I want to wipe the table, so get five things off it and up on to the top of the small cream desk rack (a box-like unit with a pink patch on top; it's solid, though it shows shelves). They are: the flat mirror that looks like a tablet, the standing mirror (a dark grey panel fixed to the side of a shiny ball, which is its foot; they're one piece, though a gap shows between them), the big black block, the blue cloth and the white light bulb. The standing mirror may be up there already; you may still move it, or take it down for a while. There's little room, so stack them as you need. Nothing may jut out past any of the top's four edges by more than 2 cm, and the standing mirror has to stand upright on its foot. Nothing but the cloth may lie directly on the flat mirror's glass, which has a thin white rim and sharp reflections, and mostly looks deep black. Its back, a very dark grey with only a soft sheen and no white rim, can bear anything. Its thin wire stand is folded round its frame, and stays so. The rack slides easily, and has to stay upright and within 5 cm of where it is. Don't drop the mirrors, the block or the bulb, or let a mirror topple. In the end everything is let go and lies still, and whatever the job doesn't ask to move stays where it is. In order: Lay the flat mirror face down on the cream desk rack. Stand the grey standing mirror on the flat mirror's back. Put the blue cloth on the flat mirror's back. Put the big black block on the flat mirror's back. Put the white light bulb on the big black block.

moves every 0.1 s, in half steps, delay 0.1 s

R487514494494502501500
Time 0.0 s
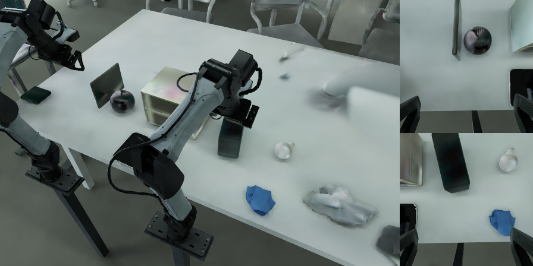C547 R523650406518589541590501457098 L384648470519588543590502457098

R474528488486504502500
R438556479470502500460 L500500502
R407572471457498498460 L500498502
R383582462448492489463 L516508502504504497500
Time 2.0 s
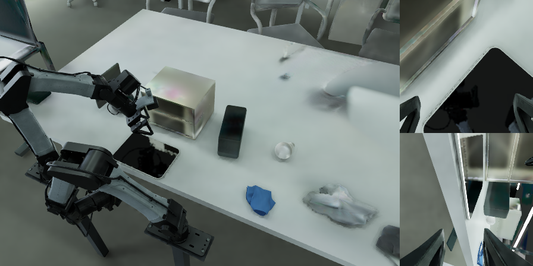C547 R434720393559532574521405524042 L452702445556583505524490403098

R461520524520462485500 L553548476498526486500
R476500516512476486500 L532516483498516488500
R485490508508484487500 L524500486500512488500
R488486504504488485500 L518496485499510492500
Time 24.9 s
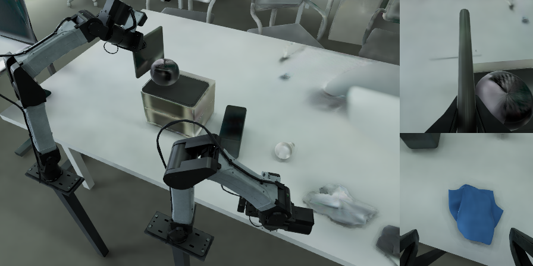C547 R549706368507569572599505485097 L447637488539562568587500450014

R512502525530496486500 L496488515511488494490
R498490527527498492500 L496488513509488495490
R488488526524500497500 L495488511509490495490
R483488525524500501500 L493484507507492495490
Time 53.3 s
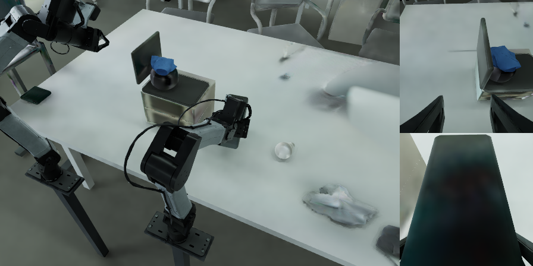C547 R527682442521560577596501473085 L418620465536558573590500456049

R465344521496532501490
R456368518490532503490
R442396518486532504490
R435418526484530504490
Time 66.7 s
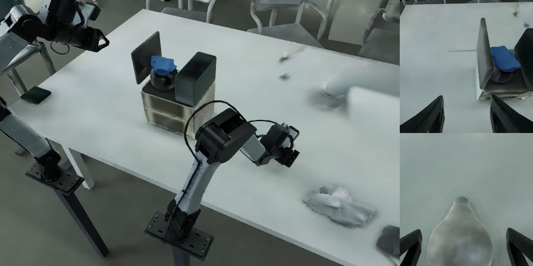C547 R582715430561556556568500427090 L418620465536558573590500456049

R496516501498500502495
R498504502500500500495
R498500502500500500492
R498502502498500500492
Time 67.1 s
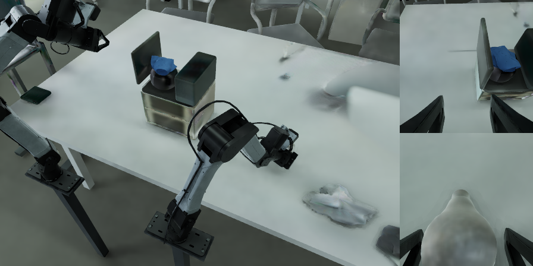C547 R582718430560558556568500427085 L418620465536558573590500456049

R498504500498500500492
R500504500498500500492
R500504498498500500492
R500502498498500500492
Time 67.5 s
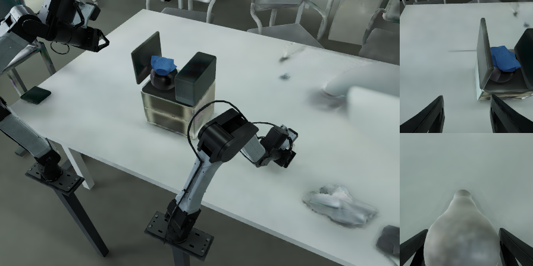C547 R582718431560558556568500427072 L418620465536558573590500456049

R500500498500500500492
R500500500500500500492
R500500500500500500492
R500500498500500500495
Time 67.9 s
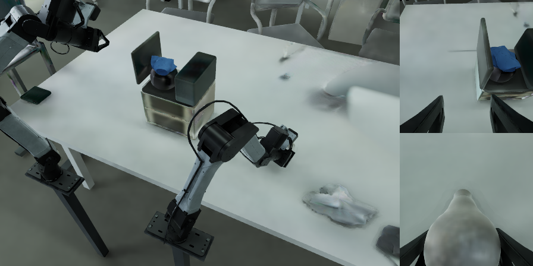C547 R582718431560558556568500427065 L418620465536558573590500456049

R500500500500500500495
R500500500500500502506
R500500500
R498498498
R497494496496502503500
R497478496
R497462496
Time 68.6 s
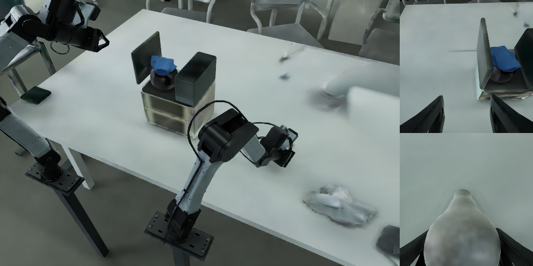C547 R582718431559558556568500427065 L418620465536558573590500456049

R498454498500500502500
R498448498
R500450500
R502452500503500495500
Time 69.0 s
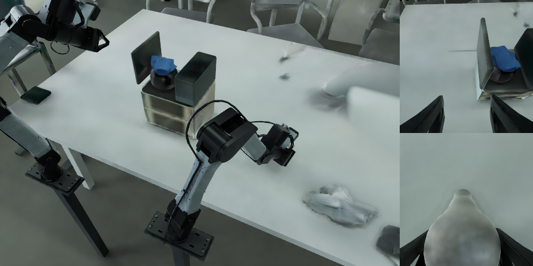C547 R582717431558561555568501427065 L418620465536558573590500456049

R502458500505500495500
R500460498505502495500
R502458500505502495500
R502458498505502493500
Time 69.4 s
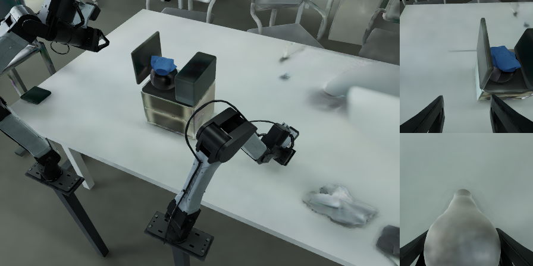C547 R582716431558561555568501427065 L418620465536558573590500456049

R500464500503500495500
R500482498
R495502497
R495510497
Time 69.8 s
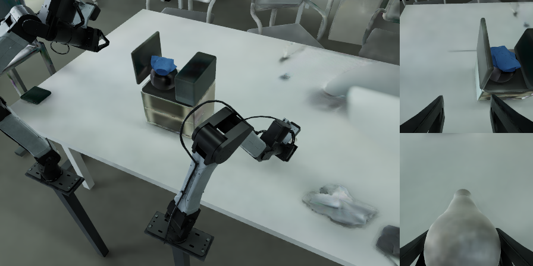C547 R582710431560557556568500427065 L418620465536558573590500456049

R497510496
R498508498
R500506498
R500506498
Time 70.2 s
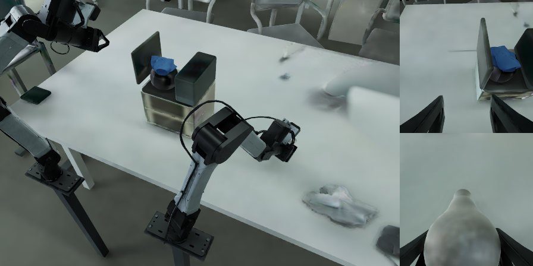C547 R582711431559558556568500427065 L418620465536558573590500456049

R500506498
R500506498
R500506498
R500506498
R490494497498500502500
R480482499495498505500
R458444506495496507500
R440404517497492505500
R424370531500490500500
R416362536500490498500
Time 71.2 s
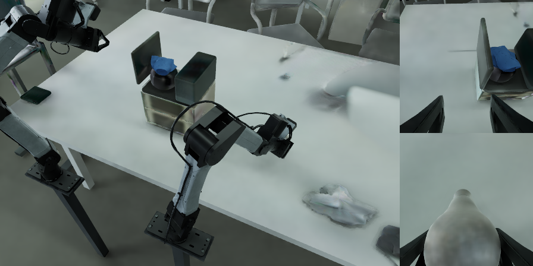C547 R575703432555561556571501429065 L418620465536558573590500456049

R411368539500490500500
R408378536498492502500
R404386532496494503500
R402390532494496503500
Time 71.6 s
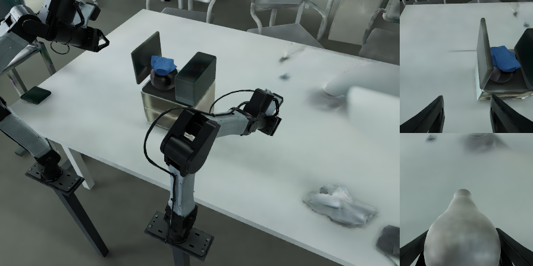C547 R560682440551559562577501436065 L418620465536558573590500456049

R399390531496496503500
R399392529496496503500
R397394527496496503500
R397396527496498501500
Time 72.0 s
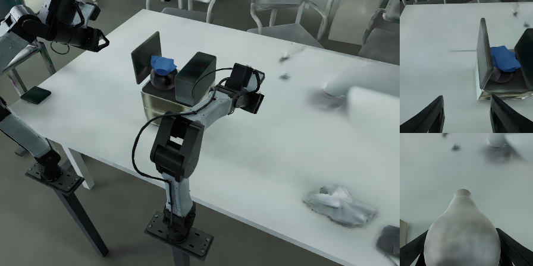C547 R542665449546559566582501442065 L418620465536558573590500456049

R393398528496498501500
R395404527496498501500
R397416529494498501500
R398436535490498501500
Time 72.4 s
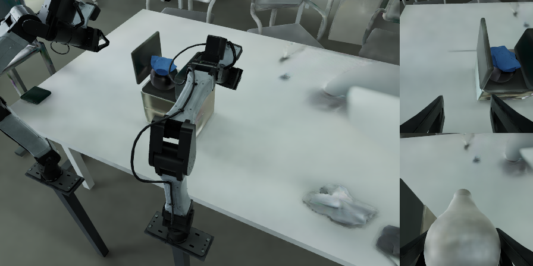C547 R522644456541556572586502449065 L418620465536558573590500456049

R405462540486500502500
R407476540486500500500
R420486536490500499500
R432490532494502499500
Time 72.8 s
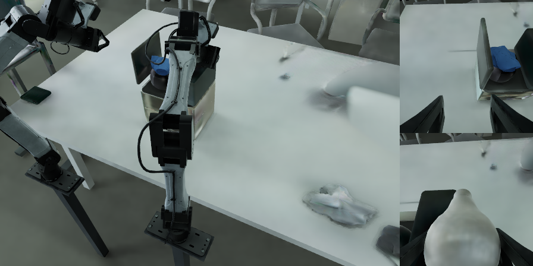C547 R504632465536556575589502455065 L418620465536558573590500456049

R449504528494502499500
R459514526496504499500
R474526518493504497500
R486528514493504497500
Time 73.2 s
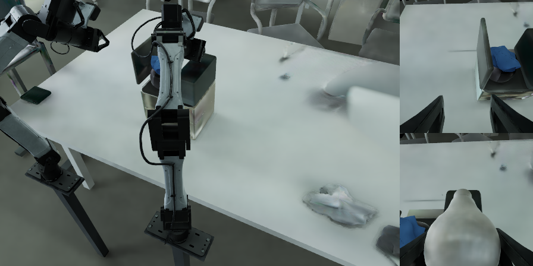C547 R493631469533557575591502458065 L418620465536558573590500456049

R495522511495506497500
R501520510495506497500
R501522510495504497500
R501522510495504497500
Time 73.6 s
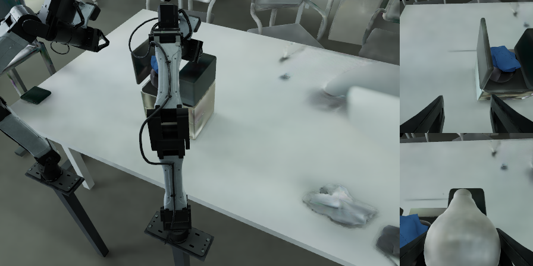C547 R492631469533557575591502458065 L418620465536558573590500456049

R501522510495504497500
R501522510495504497500
R501522510496504499500
R501518510
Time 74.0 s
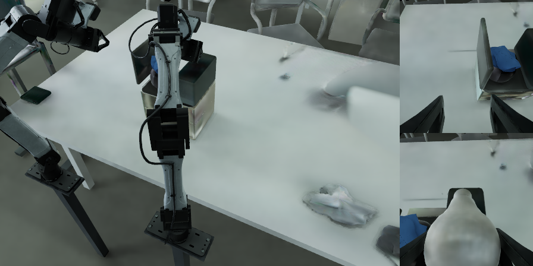C547 R492632469535557574590501457065 L418620465536558573590500456049

R501510508
hold
R500496500
R500494500
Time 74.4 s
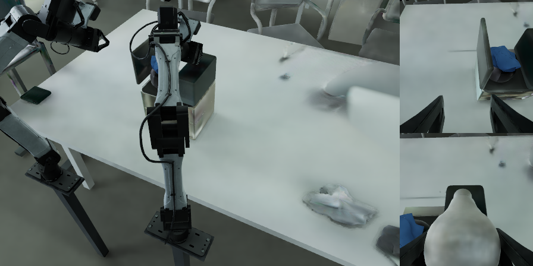C547 R492634470536559573590500456065 L418620465536558573590500456049

R500494500
R500494500
R500494500
R500494500
R500494500
R500494500
R500496500
R499500504504500499500
R499504506506500501500
R501524504
R500534500
R501528492506500499500
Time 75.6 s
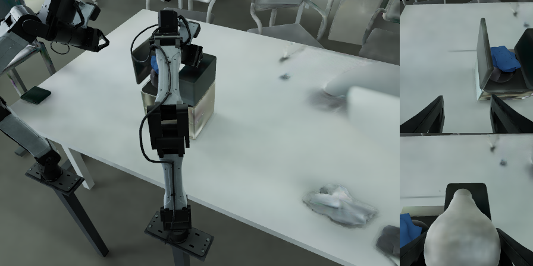C547 R492642472536561571590498456065 L418620465536558573590500456049

R500508488510500501500
R500502486506498501500
R500506486
R500506488
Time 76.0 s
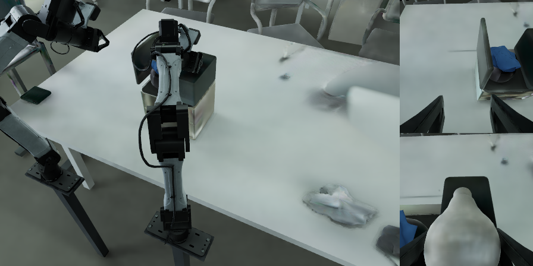C547 R492643472536557574590501456065 L418620465536558573590500456049

R500506486
R500506486496498501524
R500506486496498501524
R500504486496498501514
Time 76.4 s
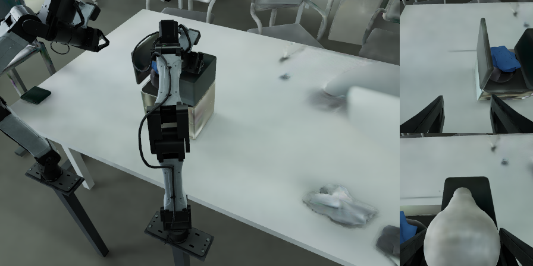C547 R492644472536557574590501456088 L418620465536558573590500456049

R500502486
R500498486
R500496488
R501494490
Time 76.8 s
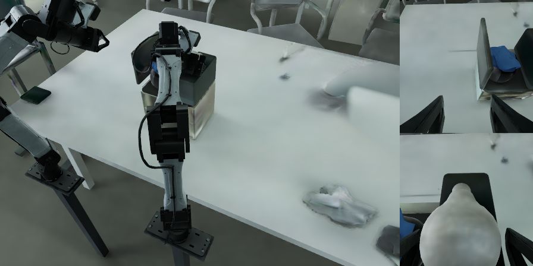C547 R492645471536557574590500456088 L418620465536558573590500456049

R499498492
R499504496
R500508498
R500508500
